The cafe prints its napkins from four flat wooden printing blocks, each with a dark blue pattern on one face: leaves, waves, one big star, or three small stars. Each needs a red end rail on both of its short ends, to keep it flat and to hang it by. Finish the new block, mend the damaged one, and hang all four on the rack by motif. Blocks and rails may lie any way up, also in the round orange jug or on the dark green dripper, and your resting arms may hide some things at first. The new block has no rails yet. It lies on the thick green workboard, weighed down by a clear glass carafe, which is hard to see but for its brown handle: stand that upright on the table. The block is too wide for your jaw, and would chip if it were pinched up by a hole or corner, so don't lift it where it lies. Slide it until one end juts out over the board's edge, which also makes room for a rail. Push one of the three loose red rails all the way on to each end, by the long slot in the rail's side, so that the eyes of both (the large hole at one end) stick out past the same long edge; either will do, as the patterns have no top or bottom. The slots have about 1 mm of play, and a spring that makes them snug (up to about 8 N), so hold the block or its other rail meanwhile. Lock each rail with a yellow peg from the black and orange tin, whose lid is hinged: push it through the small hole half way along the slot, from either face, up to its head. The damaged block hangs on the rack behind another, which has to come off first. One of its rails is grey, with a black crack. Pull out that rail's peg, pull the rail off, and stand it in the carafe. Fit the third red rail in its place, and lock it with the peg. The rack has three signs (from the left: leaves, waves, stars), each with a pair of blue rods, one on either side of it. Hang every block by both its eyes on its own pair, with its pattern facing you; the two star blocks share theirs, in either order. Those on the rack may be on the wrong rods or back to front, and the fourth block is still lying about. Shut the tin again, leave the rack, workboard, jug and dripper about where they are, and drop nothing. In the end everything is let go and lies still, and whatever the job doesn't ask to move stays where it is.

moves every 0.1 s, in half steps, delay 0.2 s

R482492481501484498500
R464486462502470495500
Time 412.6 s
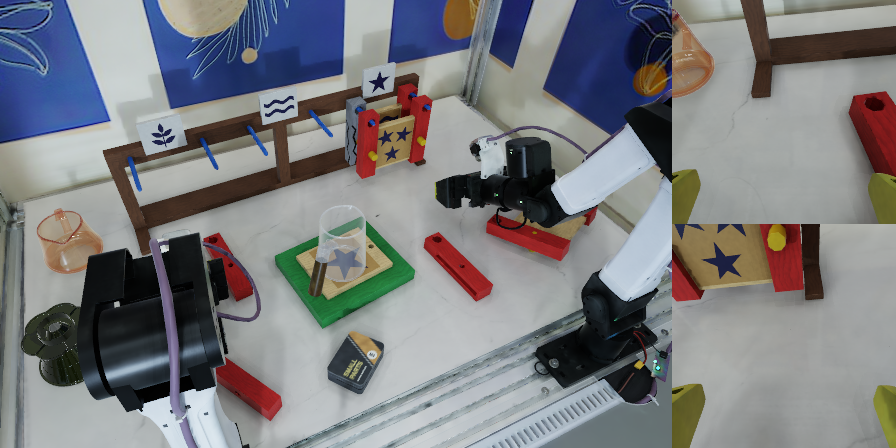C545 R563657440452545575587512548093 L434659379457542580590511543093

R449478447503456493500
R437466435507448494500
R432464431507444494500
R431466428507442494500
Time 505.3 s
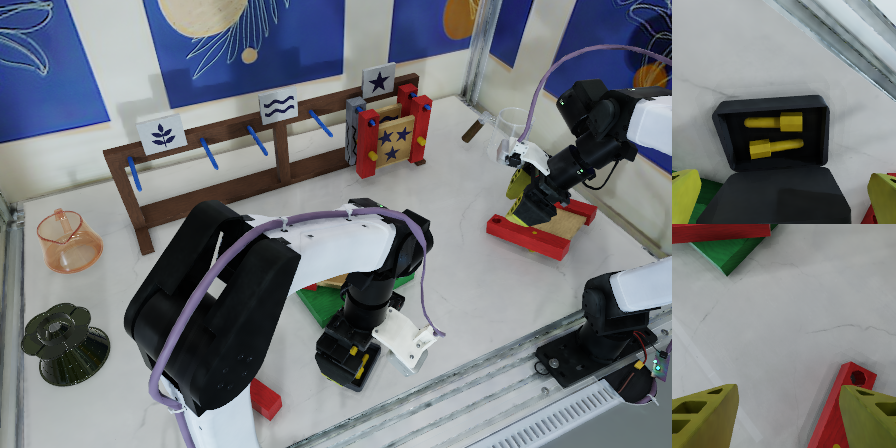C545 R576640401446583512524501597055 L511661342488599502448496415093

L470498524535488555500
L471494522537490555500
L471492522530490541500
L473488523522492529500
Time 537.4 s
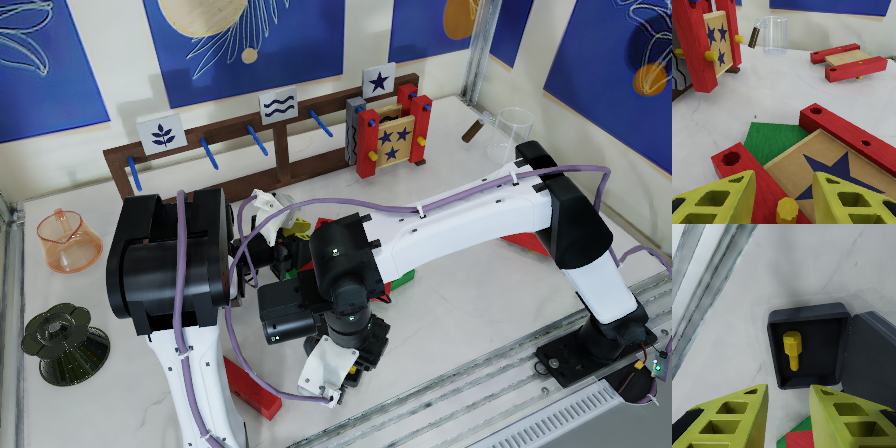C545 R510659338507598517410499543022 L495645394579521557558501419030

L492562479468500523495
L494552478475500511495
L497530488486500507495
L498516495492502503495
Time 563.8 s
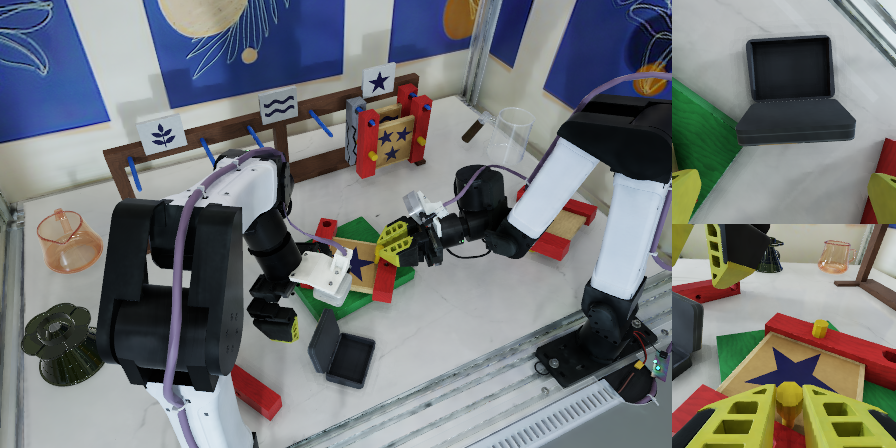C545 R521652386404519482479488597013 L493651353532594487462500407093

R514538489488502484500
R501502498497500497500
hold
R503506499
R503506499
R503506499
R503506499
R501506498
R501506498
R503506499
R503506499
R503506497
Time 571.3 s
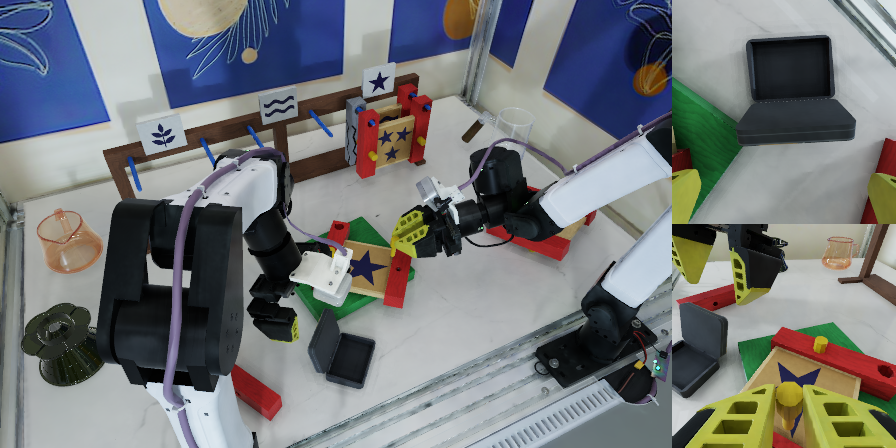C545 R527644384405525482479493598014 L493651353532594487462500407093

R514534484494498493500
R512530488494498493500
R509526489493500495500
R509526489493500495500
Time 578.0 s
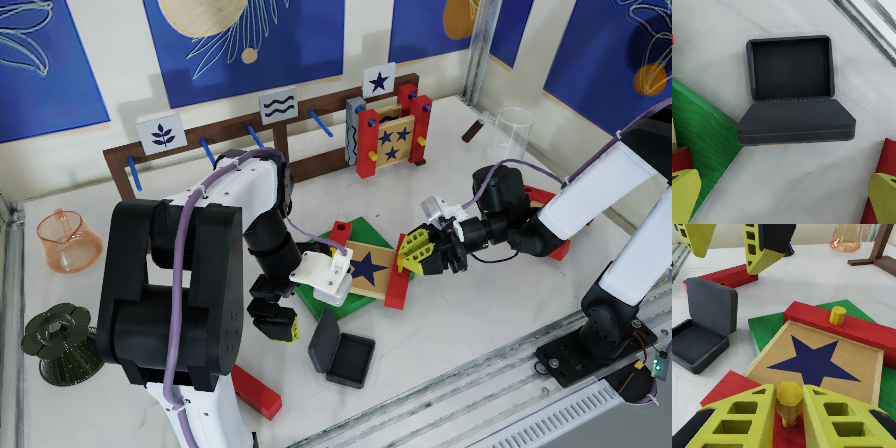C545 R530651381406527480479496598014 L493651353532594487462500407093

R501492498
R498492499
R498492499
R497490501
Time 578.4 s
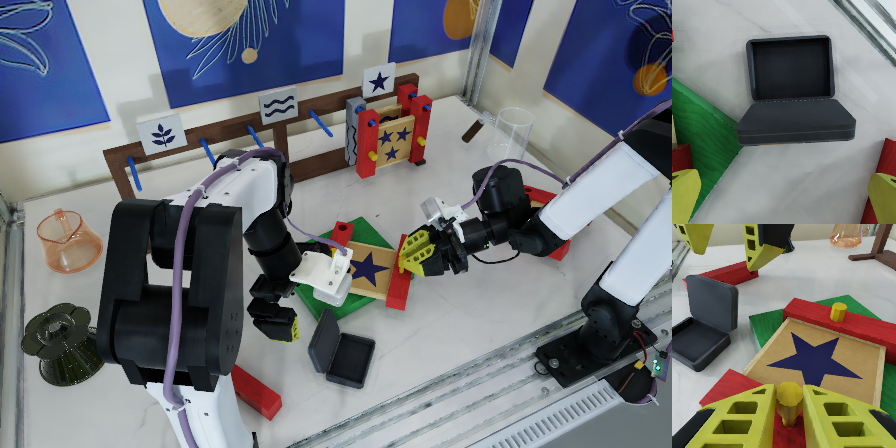C545 R530652381406529481479497598014 L493651353532594487462500407093

R497492501
R497492501
R497492501
R497492501
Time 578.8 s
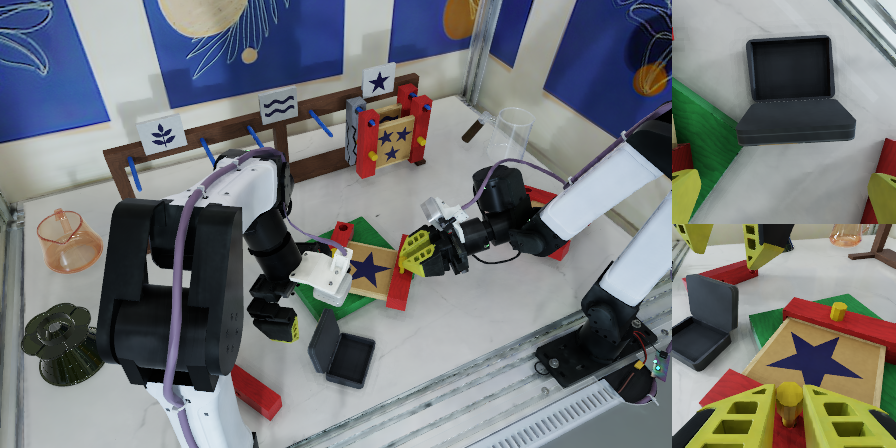C545 R530652380406529481479497598014 L493651353532594487462500407093

R497492501
R497492501
R497492501
R497492501
R497492501
R497492501
R497494501
R497494501
R497496501
R497496501
R499496502
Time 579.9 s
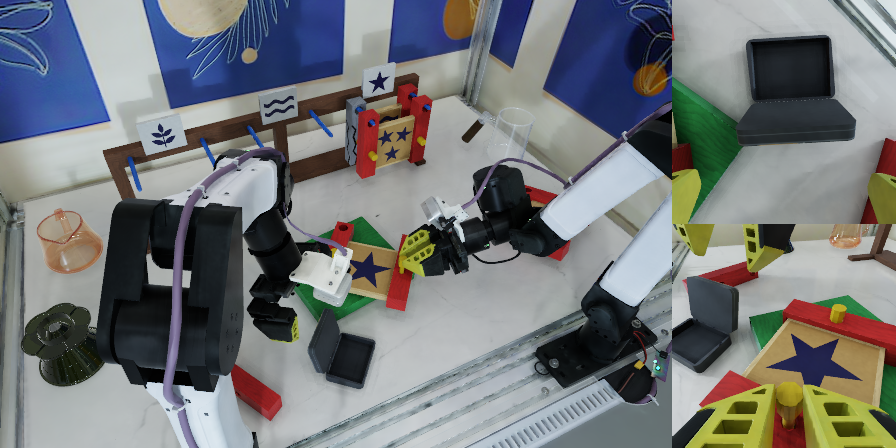C545 R530652380406529481479497598014 L493651353532594487462500407093

hold
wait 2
R498504504
R499508508
R499518506
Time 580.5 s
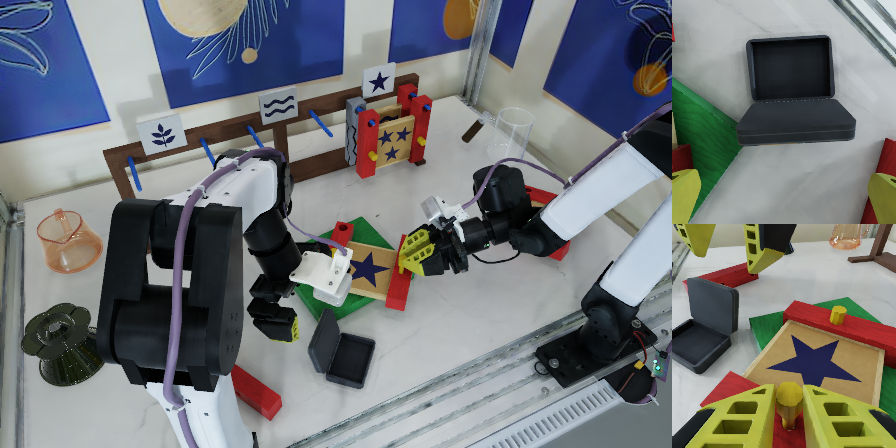C545 R530651380406528481479497598014 L493651353532594487462500407093

R500530504
R501538503
R504544502
R509548500493502490500
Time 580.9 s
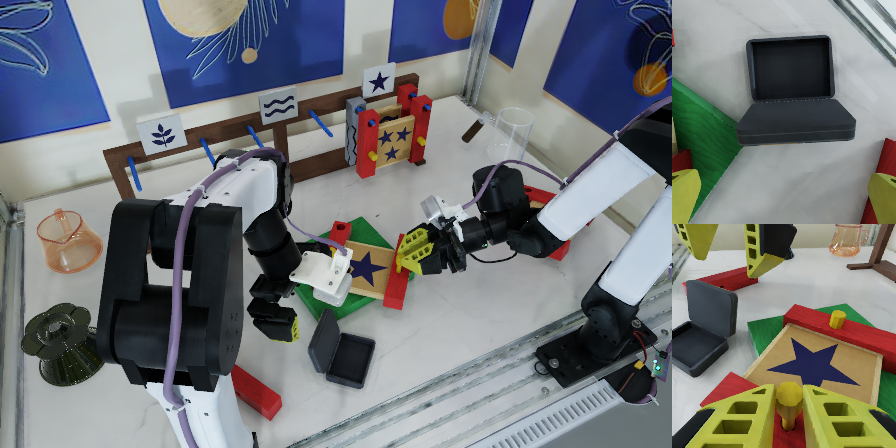C545 R529651381405526480478494597014 L493651353532594487462500407093

R512548497492504488500
R514546497490504487500
R517550496488504484500
R519554495486506481500
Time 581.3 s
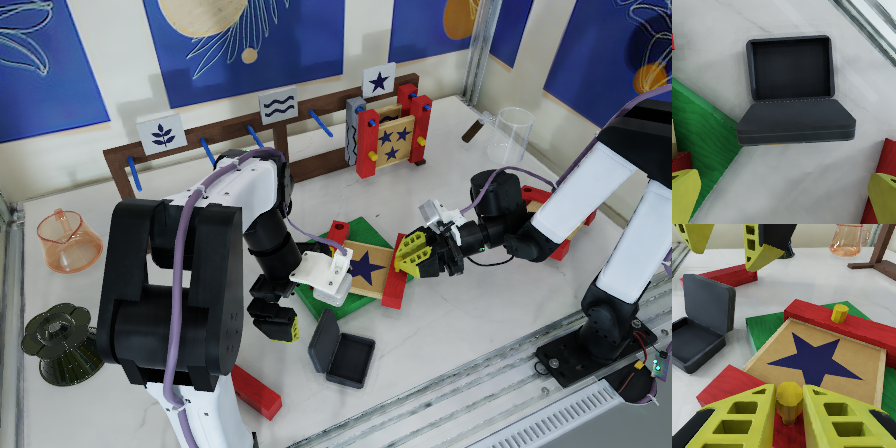C545 R529653381405525480478493597014 L493651353532594487462500407093

R520558494485506478500
R520558494485506478500
R519556495485506480500
R519556495485506480500
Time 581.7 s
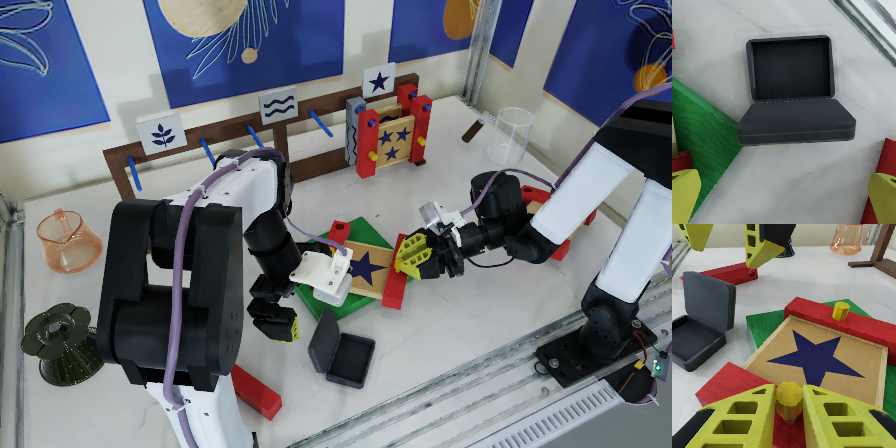C545 R529654381405525480478494597014 L493651353532594487462500407093

R519554495485506480500
R519550495486506481500
R519550495486506481500
R517544496488506482500
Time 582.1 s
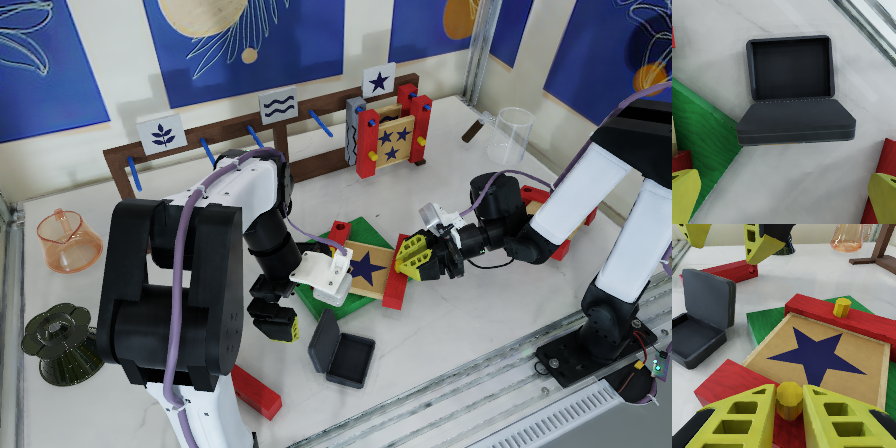C545 R529655381406526480478495597014 L493651353532594487462500407093

R514536497489504484500
R514536497489504484500
R512534497490504487500
R509522500493502490500
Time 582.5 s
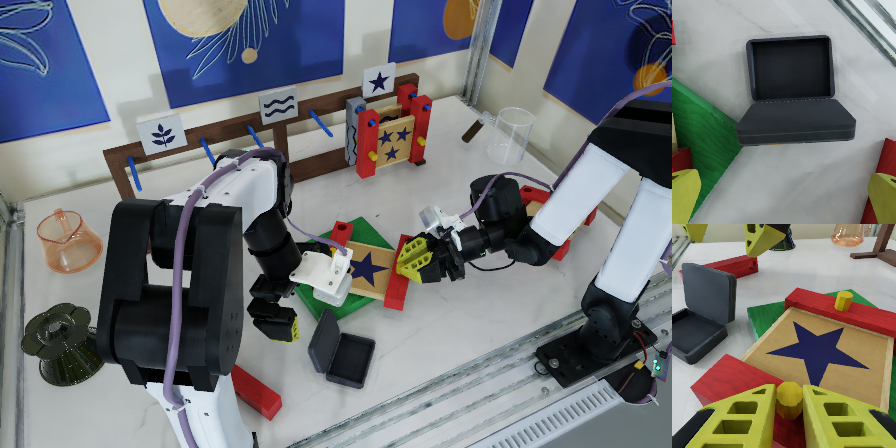C545 R530656380406527480478495598014 L493651353532594487462500407093

R504510500495500496500
R502502501497500497517
R498494504498500499517
R498496504498500499510
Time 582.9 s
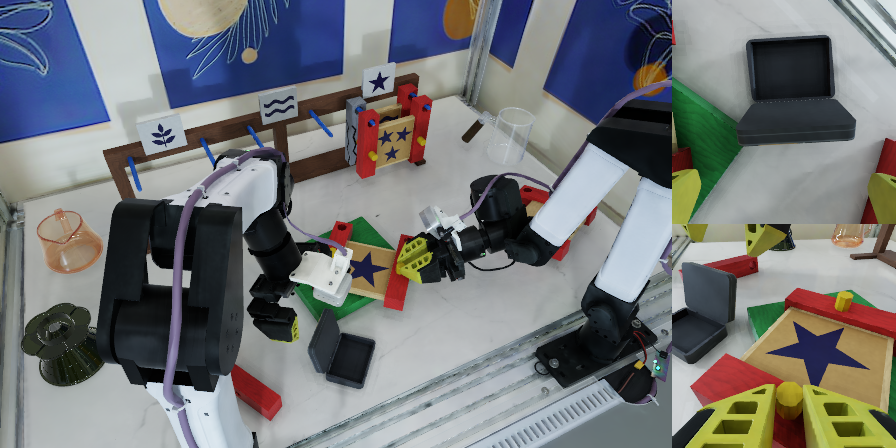C545 R530656380406527480478495597016 L493651353532594487462500407093

R498496505
R499496506
R499498506
R499498506
R497496507
R498496505
R498496505
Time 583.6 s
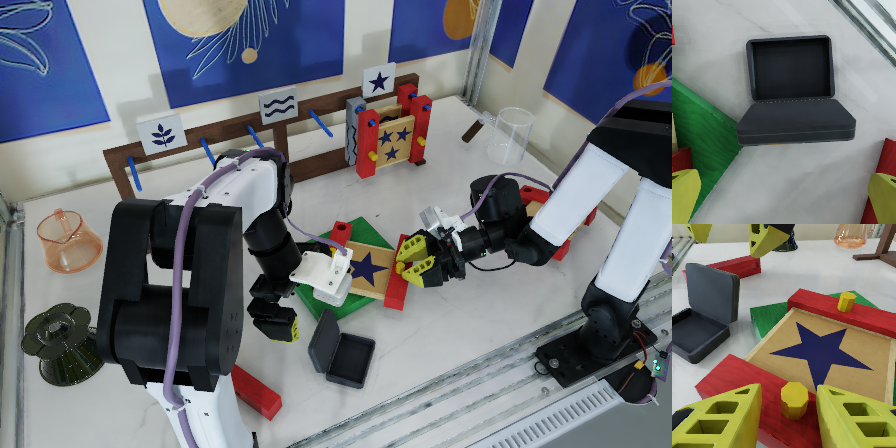C545 R530656380406527479477495597029 L493651353532594487462500407093

R498496505
R498496505
R498496504
R498496504
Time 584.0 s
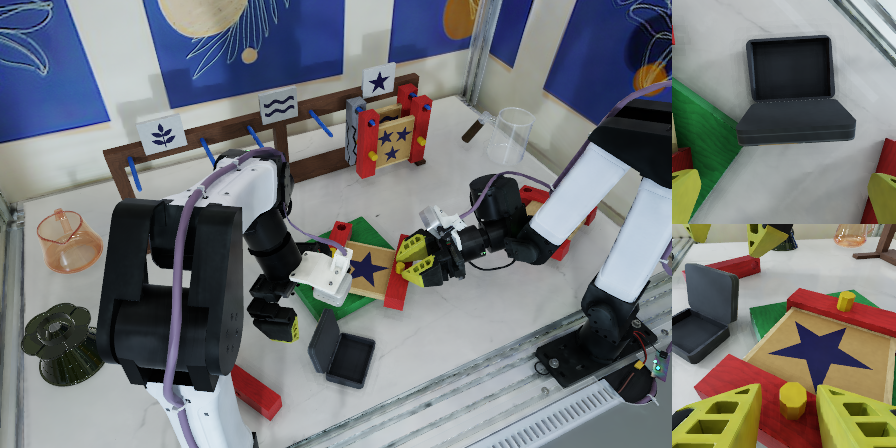C545 R530656380406527479477496597029 L493651353532594487462500407093

R498482504
R499468502
R500462500506502485500
R495456496512500473500
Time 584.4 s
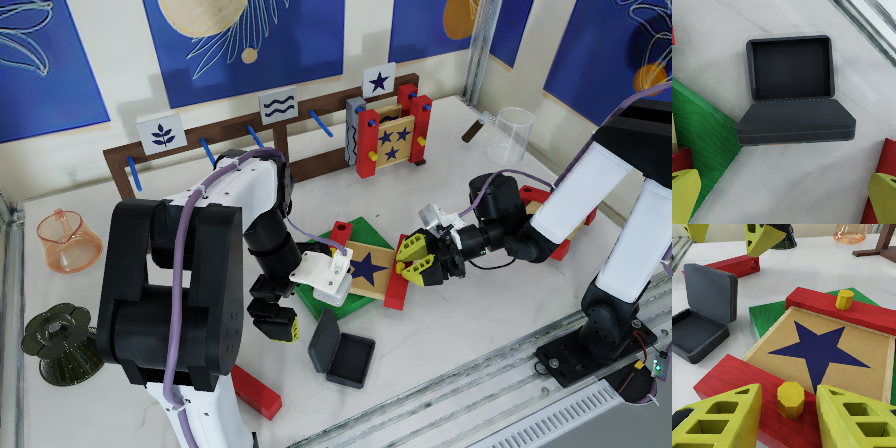C545 R530656381406529480478498598029 L493651353532594487462500407093

R493464497517498470500
R499492488514496467500
R505522483506496472495
R505518485505494483495
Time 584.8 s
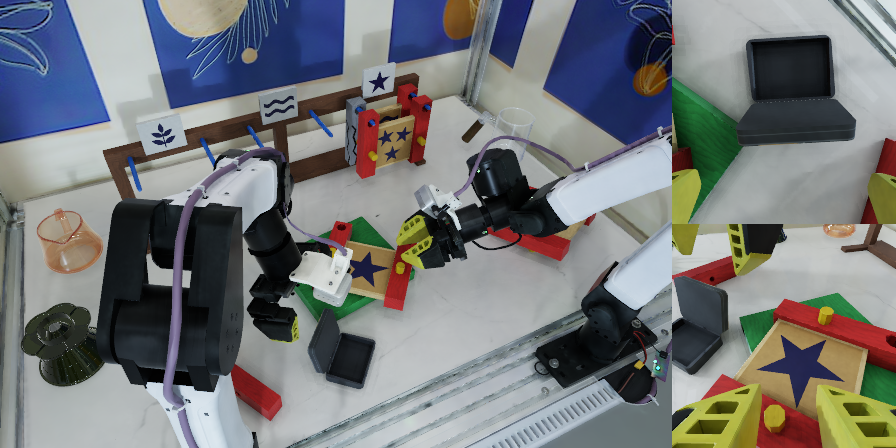C545 R529648383409539484482496598029 L493651353532594487462500407093

R496498489510492498495
R487480494514492508495
R481470498516490514495
R479468497515490515495
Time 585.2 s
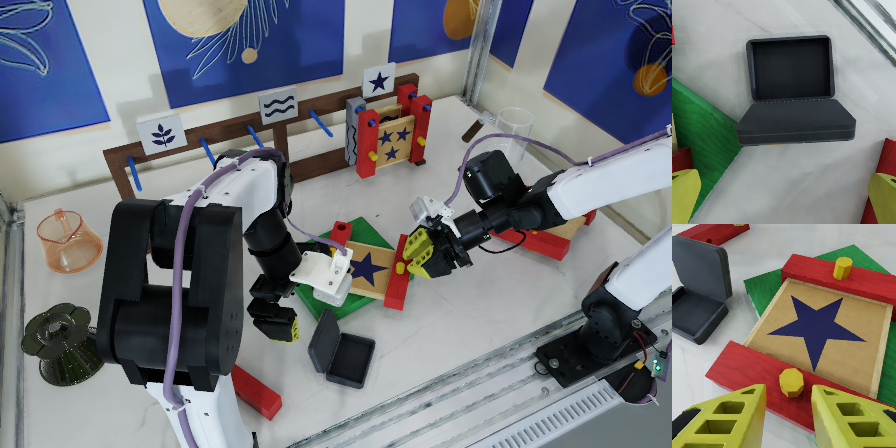C545 R532654381416552484483503598023 L493651353532594487462500407093

R480468500513492515495
R482472501511494514495
R486478503509496510500
R490484502505498509500
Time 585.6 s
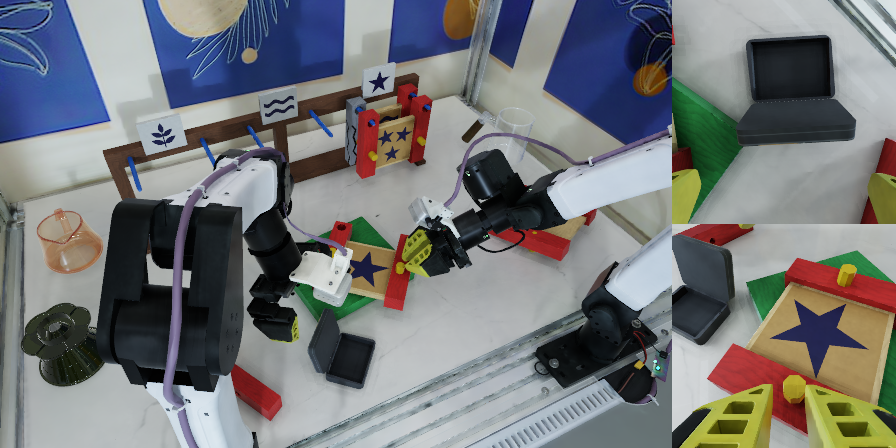C545 R531653380416551483480500598016 L493651353532594487462500407093

R495490502
R498496499
R501502498497498501495
R502508496496498498495
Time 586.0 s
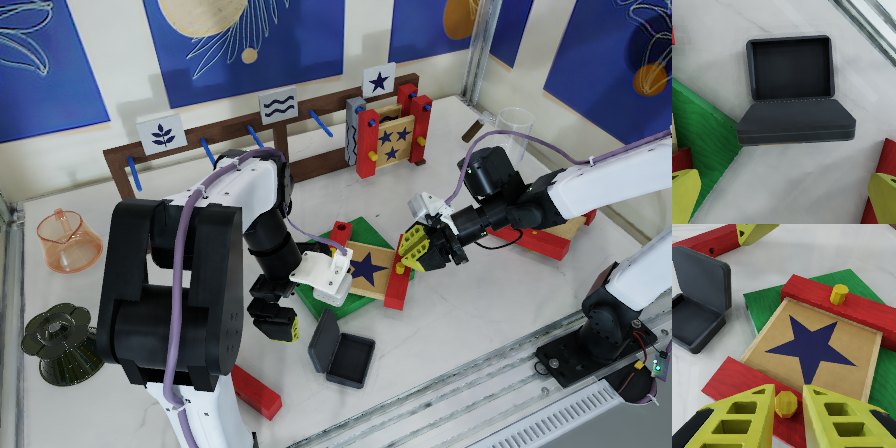C545 R530651381414549484479495598014 L493651353532594487462500407093

R502516495496498498495
R502522495496498498495
R504530495496498498495
R505542493493498495500
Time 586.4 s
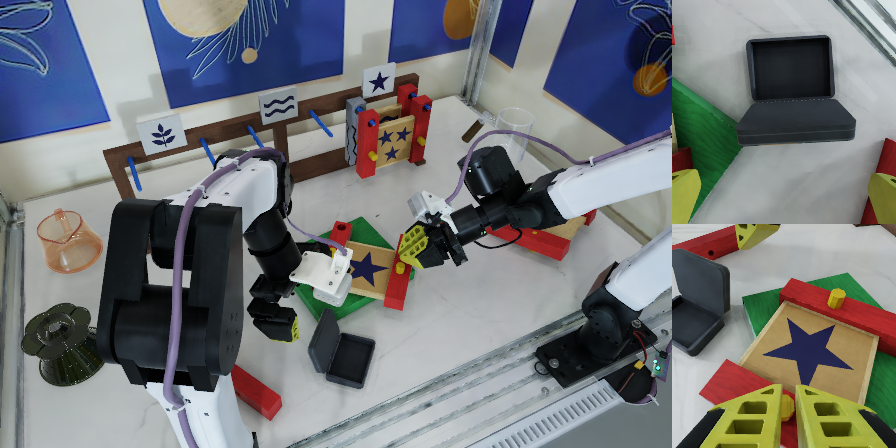C545 R529650381413547485479493598004 L493651353532594487462500407093

R514552489491500490500
R519556486489500486500
R522554485489502486500
R522554485489502484500
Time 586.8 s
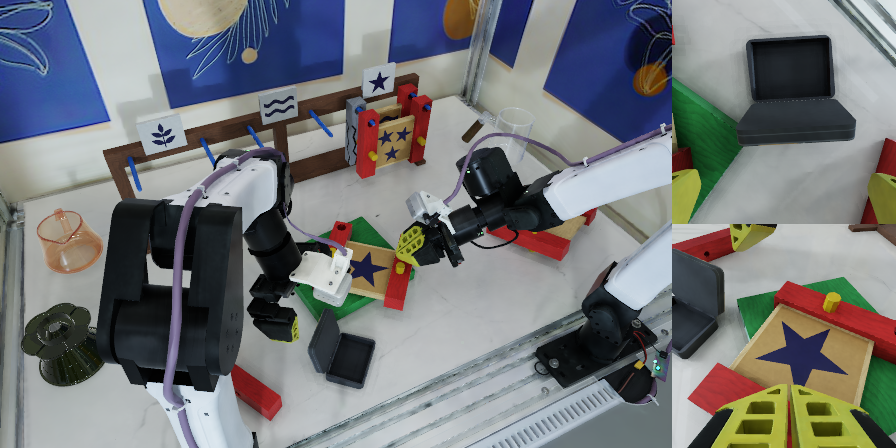C545 R528651382413546485479492597000 L493651353532594487462500407093

R523556486488504484500
R523556488488504482500
R523556488488504482500
R522552490489504484500
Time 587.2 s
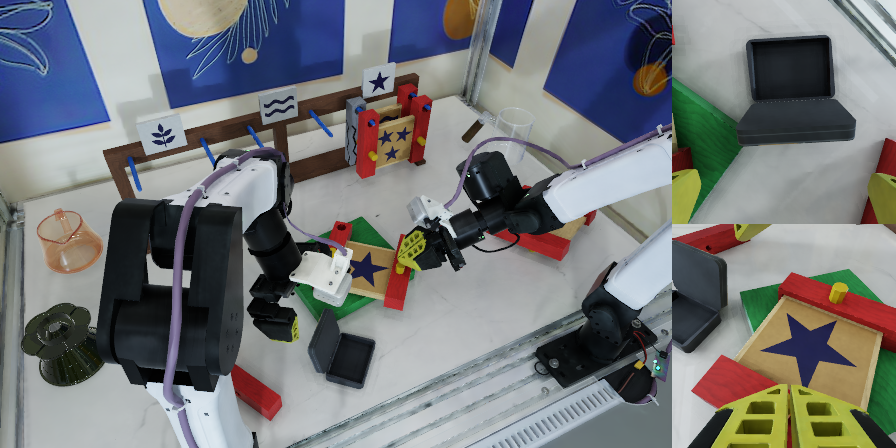C545 R529653381413548485479493598000 L493651353532594487462500407093

R522552490489504484500
R522550490490504483500
R523550488488504482500
R523550488488504482500
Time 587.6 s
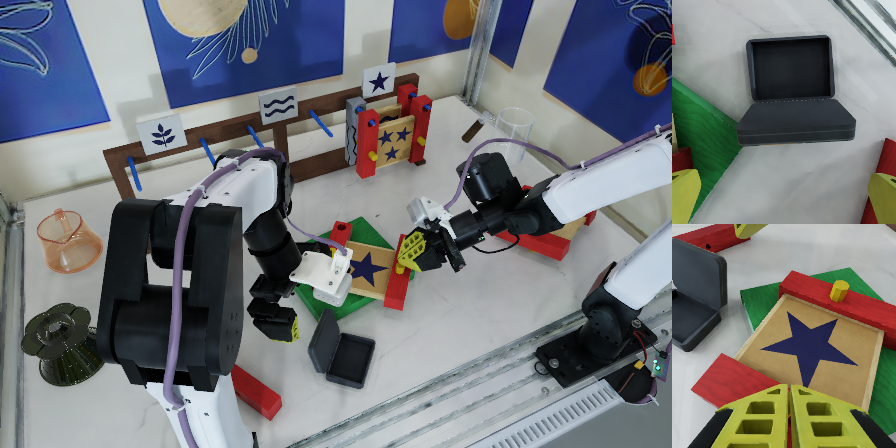C545 R529653381413547485479493598000 L493651353532594487462500407093

R522550490488504482500
R522550490488504482500
R523550488488504482500
R525550489488504482500
